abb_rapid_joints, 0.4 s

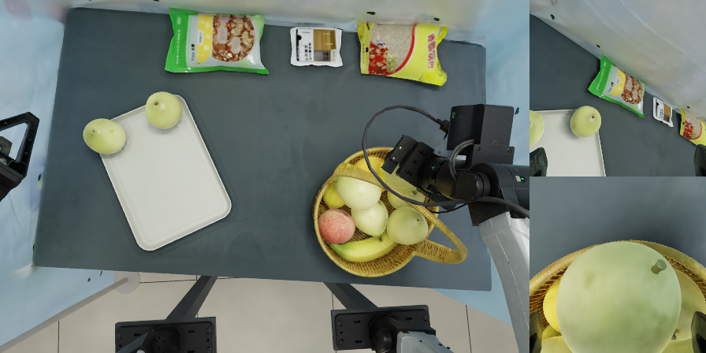R joints -6 91 72 -58 1 29, 325 -267 126, 21 -4 -98, -56 -82 -8, 93. L joints 30 81 87 -50 39 -14, 368 315 332, 80 -28 -53, 13 -79 60, 92. Camera 268 24 711, 10 -3 -99, -5 -100 2
T_ROB_R: MoveAbsJ [-6.0,91.1,71.6,-58.4,1.1,28.8], vmax, fine, tool0;
T_ROB_R: g_MoveTo 93.3;
T_ROB_L: MoveAbsJ [29.5,80.8,87.2,-49.8,39.4,-14.3], vmax, fine, tool0;
T_ROB_L: g_MoveTo 91.8;

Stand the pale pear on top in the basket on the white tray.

T_ROB_R: MoveAbsJ [-6.6,92.4,69.6,-53.9,0.8,27.7], vmax, fine, tool0;
T_ROB_R: g_MoveTo 92.1;
T_ROB_L: g_MoveTo 93.1;
